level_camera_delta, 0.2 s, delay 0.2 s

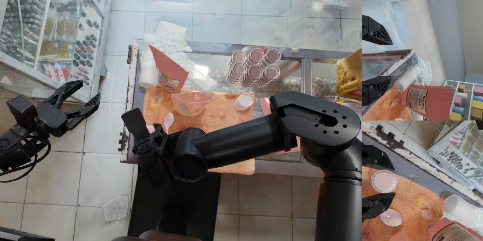R -108 747 63, -18 90 39, 90 0 43, 44. L -269 646 177, 51 47 72, 82 0 -57, 62. Camera 773, 0 99 13, 100 0 0

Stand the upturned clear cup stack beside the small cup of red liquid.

R499459502501500500498 L500500500500500500501
